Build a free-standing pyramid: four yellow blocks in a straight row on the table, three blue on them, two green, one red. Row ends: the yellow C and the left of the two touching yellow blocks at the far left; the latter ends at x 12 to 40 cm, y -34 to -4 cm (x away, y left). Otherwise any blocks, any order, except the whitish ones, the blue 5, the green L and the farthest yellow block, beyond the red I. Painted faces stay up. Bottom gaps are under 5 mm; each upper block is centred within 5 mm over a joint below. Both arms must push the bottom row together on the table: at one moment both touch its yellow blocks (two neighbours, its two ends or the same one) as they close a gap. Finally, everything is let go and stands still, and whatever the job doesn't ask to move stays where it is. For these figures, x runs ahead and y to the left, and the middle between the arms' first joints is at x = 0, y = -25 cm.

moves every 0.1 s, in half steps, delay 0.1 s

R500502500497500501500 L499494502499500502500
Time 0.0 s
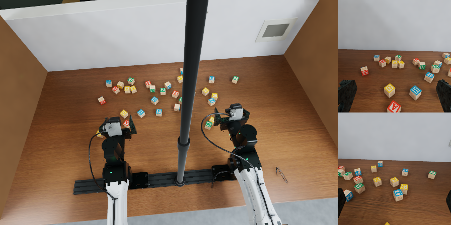C559 R564678365486505599599501514100 L442681354491506599600498509101

R500502500494500504500 L498488504498500504500
R496514505472502511492 L496500522478502514492
R493522510453504520492 L493506539459504525492
R490522517433512530478 L488516557433512534478
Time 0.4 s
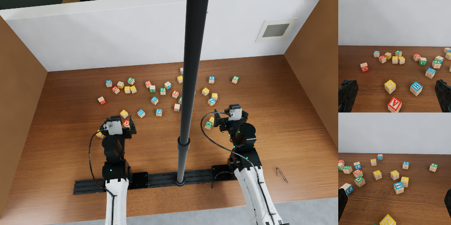C559 R564685365486523596599505514093 L442686357491522597600502509094

R487516523424520534481 L485516568422520542482
R488526525415532535475 L482522575414532545474
R489532528411540533483 L483528578413542543482
R488534530411548528487 L482528580414550536485
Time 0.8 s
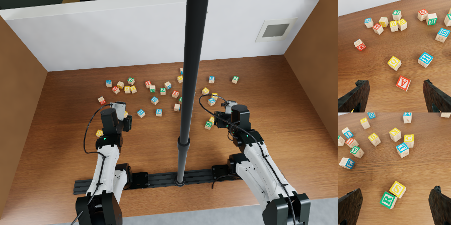C559 R562697365489571570598521494059 L439697365493572569597520489059

R486534533414554523494 L482530580416556531493
R483534532418556514500 L479526581421560522500
R480534533423556508500 L478532578424560515500
R479528534443548504500 L479526572443552508500
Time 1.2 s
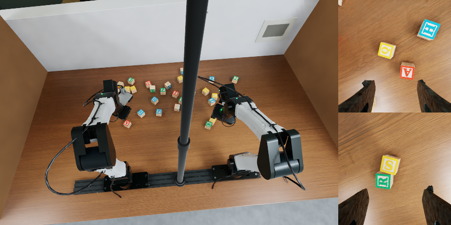C559 R562707365498598519590510458053 L437705374499598519588510453053

R479524534462540502500 L481524564460542505500
R483520527482526500500 L486520544480530504500
R485522522495516502500 L489524532495518502500
R485514517501508503500 L493518519499510502500
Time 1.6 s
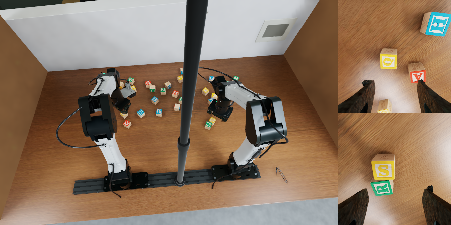C559 R561713367501600500582499443053 L435710380499600499579500438053

R488506516 L495512515502506501500
R489502510 L494506517
R489502510 L495504515
R491502509 L495504511
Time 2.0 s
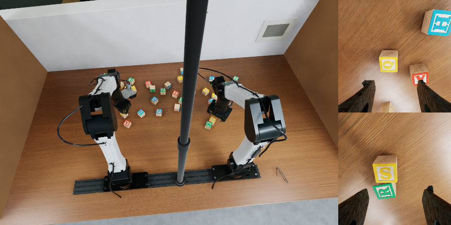C559 R560713367500600500581500442053 L435711381499600500578500437053

R491502509 L495504511
R491502509 L495504511
R492500507 L495504511
R494498508 L496500509
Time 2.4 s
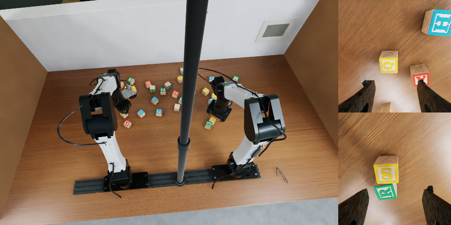C559 R559714368500600500581500442053 L435712381499600499577500436053

R496496509 L496496509
R498496508 L496494509
R498496508 L497496505
R499496506
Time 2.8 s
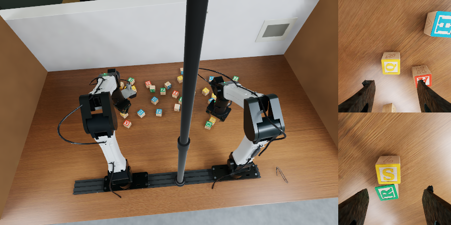C559 R559714368500600501581500442053 L435712382499600500577501436053

R499498502
hold
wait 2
L495526502
L489550504
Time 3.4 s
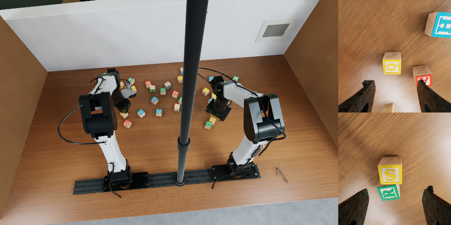C559 R559714369500600501581500442053 L434712383499600502577502436053

L491546496
L500534478489498499500
L505520476492500498500
L504514478494500499500
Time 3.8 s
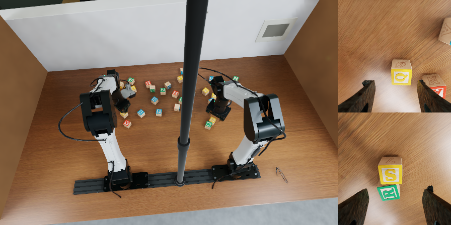C559 R559714369500600501581501442053 L433716385498600503577503437053

L506514478494500499500
L505512480494500499500
L503514484
L503516490
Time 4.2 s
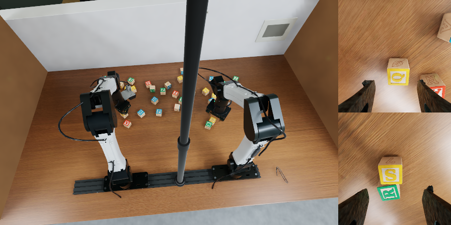C559 R559714369500600501581501442053 L433718383499600501577501437053

L503530495
L502544496
L503544493496500498488
L503536488494500499488
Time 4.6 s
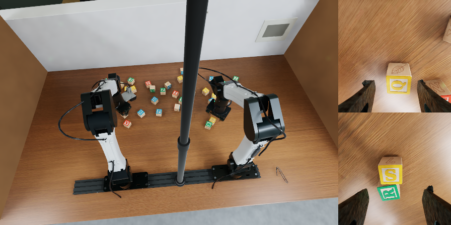C559 R559714369500600501581501442053 L433723383499600502577502437047

L503518493496500498474
L502510496498500499479
L502506496498500499490
L502506496498500499492
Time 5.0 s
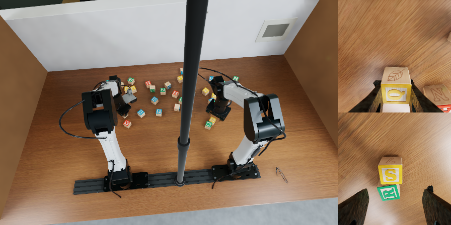C559 R559714369500600501581501442053 L433725383499600501577502437029

L502506496498500499492
L502506496498500499492
L502506496
L502506496
L502506496
L502506496
L502506496
L500472509506500501490
L499440521514500502490
L502414519514500502490
L504388520514502502490
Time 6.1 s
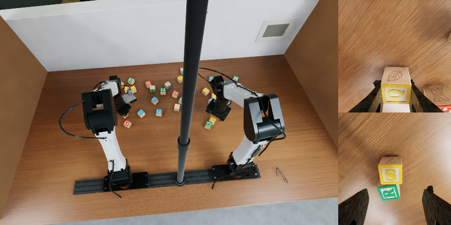C559 R559714369500600501581501442053 L433724382499600499577500437029

L518378522519508502490
L531380524523512502490
L578414504517530501490
L616444489513544500490
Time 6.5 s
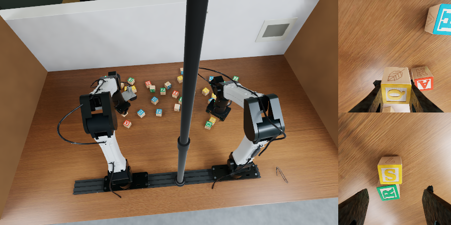C559 R559714368500600501581500442053 L438713380499600500574501433029

L652464475511558501490
L665474461507562499490
L670474468508564497490
L671472471510564498490
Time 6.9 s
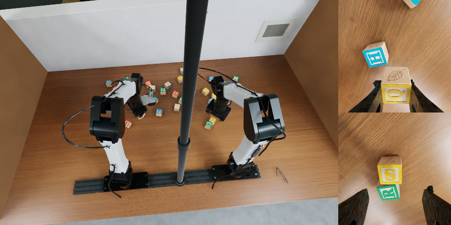C559 R559714368500600501581500442053 L464713373499600498547499412029

L661478473509560495490
L654486474508558497490
L619496488507542495490
L592500502509530495490
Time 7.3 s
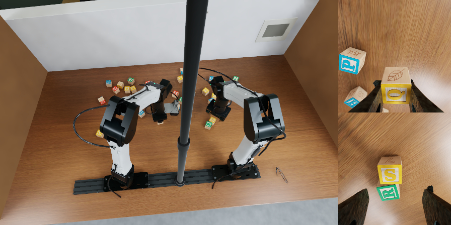C559 R559714368500600501581500442053 L489715366498600498516498401029

L555504506507516495490
L530506508506508496490
L519498507506506496490
L513494504504504497490
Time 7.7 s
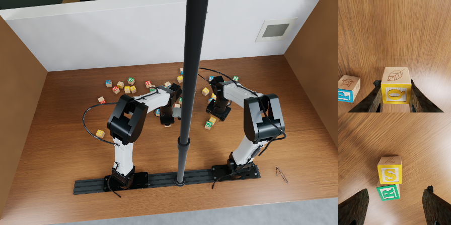C559 R559714368500600501581500442053 L494719366499600499511499401029

L511490501
L512490503
L512488503
L512488503
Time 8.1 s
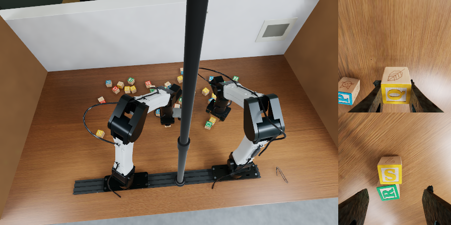C559 R559714368500600501581500442053 L494720365498600498510499401029

L512486503504504497490
L512486503504504497490
L511486505
L508486506
L507486508
L505488507
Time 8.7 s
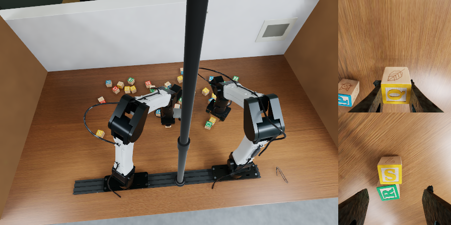C559 R559714368500600501581500442053 L495720365498600498509499400029

L505488507
L505488507
L505488504
L503492504
L502494501
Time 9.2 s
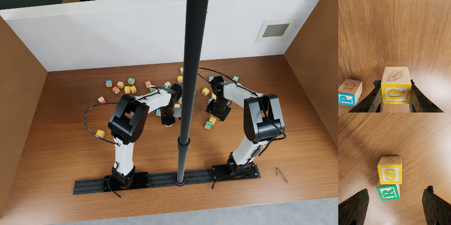C559 R559714368500600501581500442053 L495719366499600499509499400029

L502494501
L502494501
L502496501
hold
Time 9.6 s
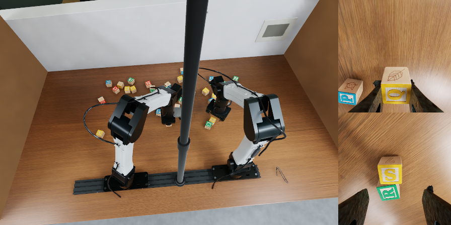C559 R559714368500600501581500442053 L495718366499600500509500400029

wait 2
R496518505500494500500 L500502500
R492536507500490500500 L500504500
R495534502496490498500 L503516499
R499530493491492496500 L504526497
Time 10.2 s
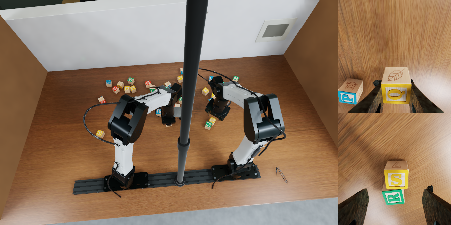C559 R558715371499600505582503443053 L495718366500600500509500400029

R502522492490494497500 L504538497
R502518492492494498500 L500548491
R501518494494496499500 L494550484491498505490
R503518493493496497500 L489552477488498507490
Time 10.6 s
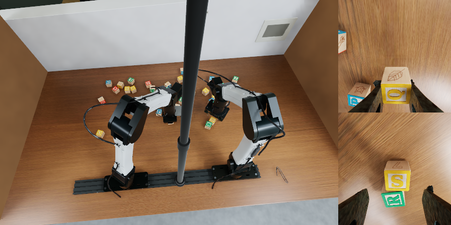C559 R558716370499600503583502444053 L498718369503600506508505400029

R503520495495496497500 L485552475487498509490
R502520496 L485548475488498507490
R501532498 L485544475488498507490
R502544496 L483544474488498507490
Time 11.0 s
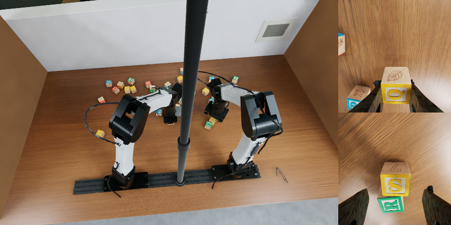C559 R558720370500600502584502445053 L498720369503600505508505400029

R503542495496500498488 L483544474488498507490
R503530493496500498488 L487536481490498506490
R501514498498500499475 L494520490494498504490
R501506498500500500480 L499506497
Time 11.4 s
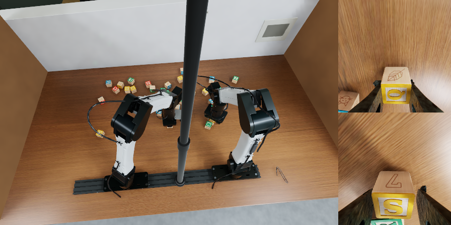C559 R558725369500600501584501445031 L496725366499600500508500400029

R501504498500500500490
R501504498500500500492
R501504498500500500492
R501504498500500500492
L500500500500500500514
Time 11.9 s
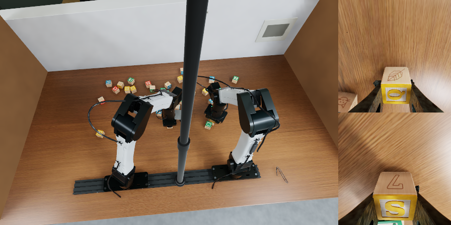C559 R558725369500600501584501445030 L497725366499600500509500400029

hold
hold
R501504498500500500484 L500500500500500500491
L500500500500500500491
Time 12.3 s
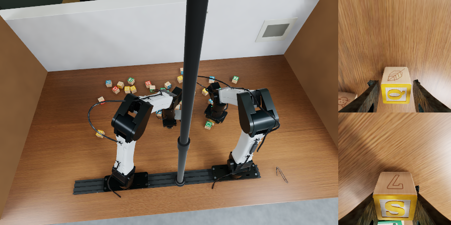C559 R558725369500600501584501445029 L497725366499600500509500400038

L500500500500500500495
hold
hold
hold
R498474513508500502490 L500500500500500500522
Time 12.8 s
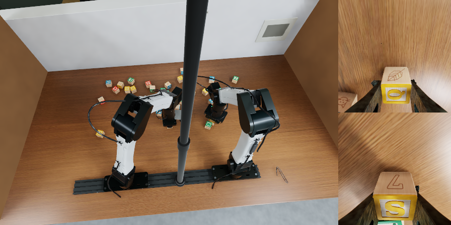C559 R558725369500600501584501446029 L497725366499600500509500400034

R493446528516500503490 L500500500500500500522
R495420524516500503490 L506468512507500495512
R493396523514500502490 L514436522513500491500
R483396525514488502490 L508412524515500492500
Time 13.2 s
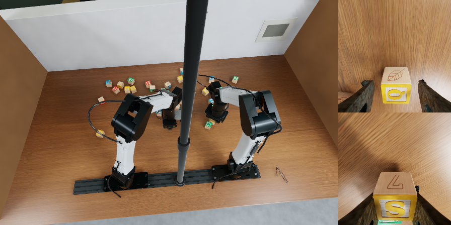C559 R558719368500600501584500446029 L497725366499600500509500400055

R473406525514476502490 L504390529515500492500
R453442515509446500490 L479388554517500493500
R438470513504422500490 L453398575519500493500
R425480513505400498490 L411426604519500498500
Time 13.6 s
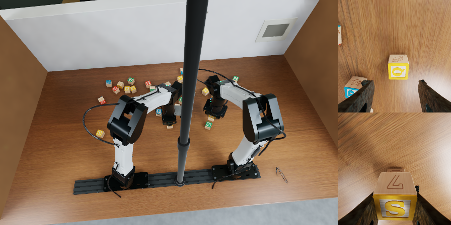C559 R552711369499600502594501465029 L494713370501600502510501401055

R421484511504386497490 L383444619517504501500
R418484509505378498490 L367448629518508504500
R417482511507376499490 L362458631519512507500
R417482511507374499490 L360470626518512509500
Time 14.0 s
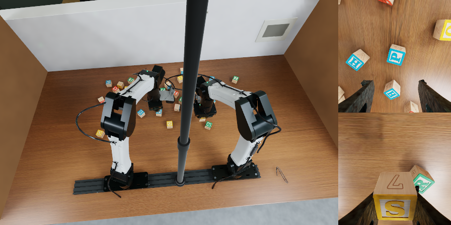C559 R538711369499600501597501525029 L474706389502600510514509401055

R417482511505374498490 L359476623516514508500
R418484509505372498490 L358484620516514508500
R418484509507372499490 L359488619514512507500
R419484508507374499490 L372492605513512506500
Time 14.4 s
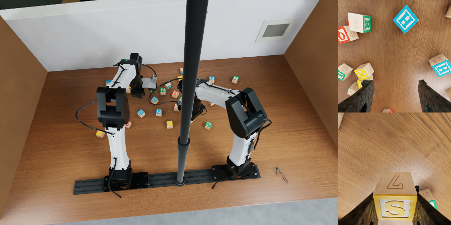C559 R524711369498600501562500578029 L451705409499599517513517402055

R421486509505374498490 L385492596513512506500
R430488511505390498490 L420496570509512504500
R441490512506406501490 L445500551508510502500
R463504509504436500490 L471510528504508500500
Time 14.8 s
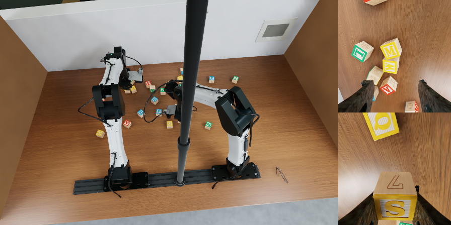C559 R511712368498600500509500600029 L436708422497598521511521403056

R479516508503460499490 L484518515502506501500
R488516507503480499490 L488510507
R491510509504490500490 L488502507
R496504505503494499490 L488498506
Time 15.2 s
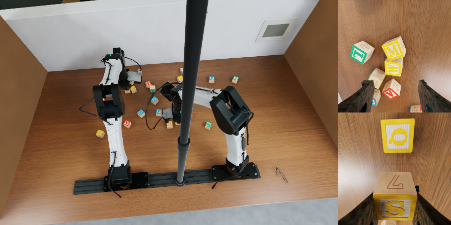C559 R508715369497600500493500600029 L436711423498598520509520402056

L488498506
L488498506
L488496506
L488496506
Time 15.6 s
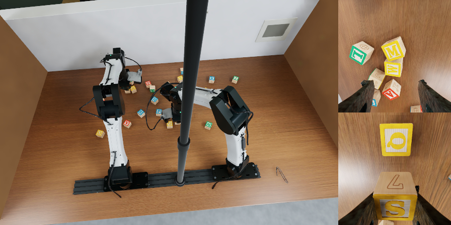C559 R508715369497600501492499600029 L435711423498598520508520402056

L490494506
L493492505
L497492505
L499494502
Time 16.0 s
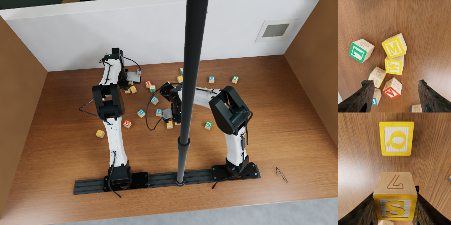C559 R508715369498600501492499600029 L434711423498598520508520402056

L501496503
hold
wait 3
R497500501 L496528505
R496502503 L493556510
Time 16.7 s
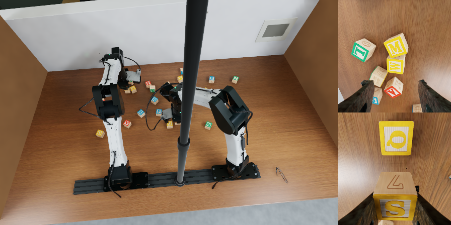C559 R508715369498600501492499600029 L434710425497597523508523403056

R496512500 L493556501
R496520500 L497550483488502497500
R491532500 L499534479490502497500
R495542496 L501520483492502498500
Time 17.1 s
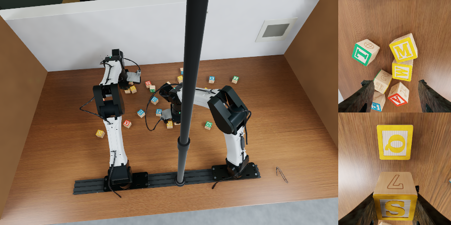C559 R507717370497600502491498600029 L433715427498597524508524403056

R500546491 L501518483494500499500
R503542488 L501518483494500499500
R504528491 L502520487494500499500
R505518494 L499514497
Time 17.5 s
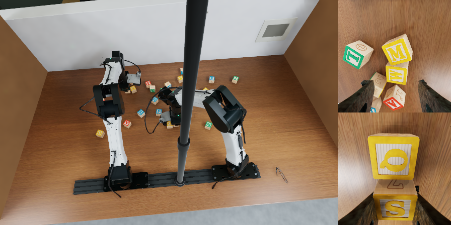C559 R506723369498600501490499599029 L433717425498598521508521403056

R504512495 L500526504
R504510495 L498544508
R505508494 L500548504
R505508494 L501542498
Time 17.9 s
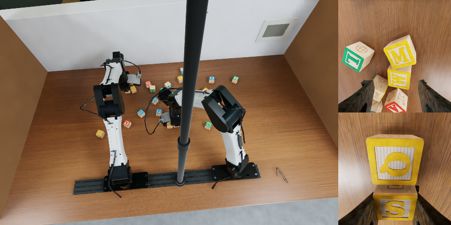C559 R506724369498600501490499599029 L433721427498597522508523403056

R504508495 L500526496
R506508496 L501514498
R504506495 L501510498
R504504497 L501510498
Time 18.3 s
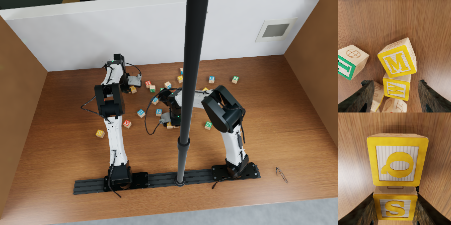C559 R506725368498600501491499600029 L433723427498598522508522403056

L501510498
L501510498
L501510498
R500500500500500500514 L501506498
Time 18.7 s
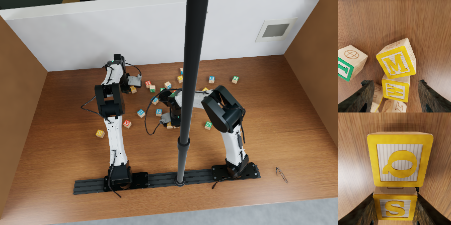C559 R507725368499600501492499600029 L433724427498598521508521403056

R500500500500500500505
hold
hold
hold
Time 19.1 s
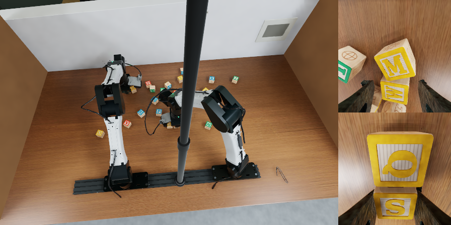C559 R507725368499600501492499600034 L433724427498598521508521403056

hold
hold
R500500500500500500523 L500498500500500500490
R500498500500500500523 L500498500500500500490
R500500500500500500511 L500498500500500500495
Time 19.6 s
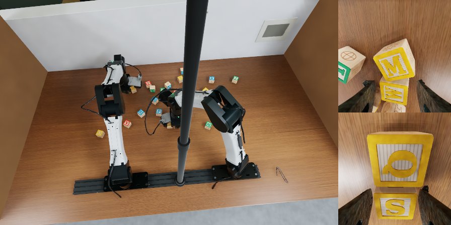C559 R507725368499600501492499600056 L433724427498598521508521402046

hold
hold
hold
R491466509506500505500 L500500500500500500465
R483432521512500512500 L500498500500500500465
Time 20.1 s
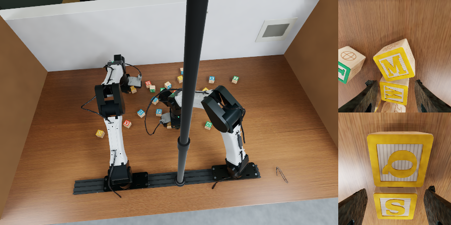C559 R507725368499600501492499600056 L433724427498598521508521402032

R488408521512504512500 L499458506508500502481
R491386524512508512500 L498418513514500502481
R513384546514530513500 L501388503514500502481
R540396566512550512500 L504356497517500501490
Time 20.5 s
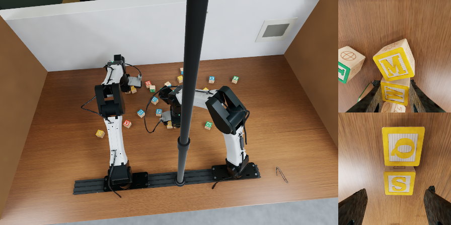C559 R507716368498600501494499600056 L433723425498598519508519402032

R581416590510580511500 L513342491523500502490
R606428608508602511500 L522346486528500502490
R619448612505616507500 L552392447520500501490
R622464612505622504500 L582440417512500499490
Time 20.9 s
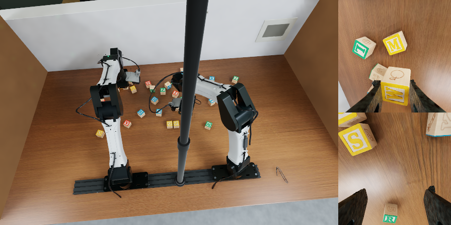C559 R526708382499600502541499591056 L435705421498596527508527404032

R623478610505624504500 L612476387
R625492604501624503500 L620486378503498499490
R627492601501624503500 L618486375503494499490
R625488600503622504500 L612484376504490500490
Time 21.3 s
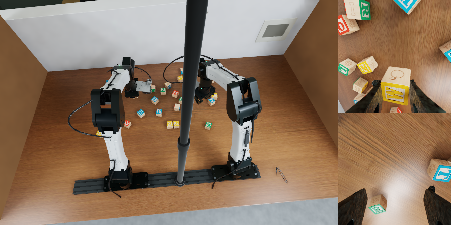C559 R548708397500600501588499548056 L455708399500597523504523403032

R604488588505604503500 L610486377504490500490
R586492575507588503500 L608488377503488499490
R551506547504558502500 L599486386504486500490
R529518527502536501500 L591486393504486500490
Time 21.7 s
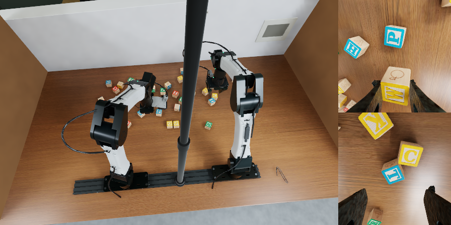C559 R563709408501600501600499503056 L475710376501598519502519402032

R515516516502520501500 L569488426509484500490
R511510514504512502500 L548492454510484498490
R512502512504508502500 L520512481506486501490
R513500506 L506528492502488505490
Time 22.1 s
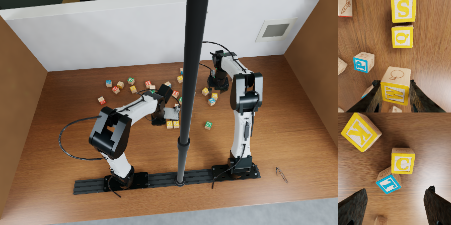C559 R564711409501600501600499496056 L486712365501598519505518402032

R512500503 L498522499502492505490
R512500503 L496516498502494505490
R512500503 L497504501
R512500503 L498498504
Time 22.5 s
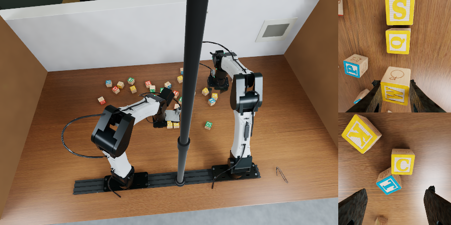C559 R564711409501600501600499495056 L486715365499598518508518402032

R509500504 L499496502
R505500503
L499496502
R500498504 L501496503
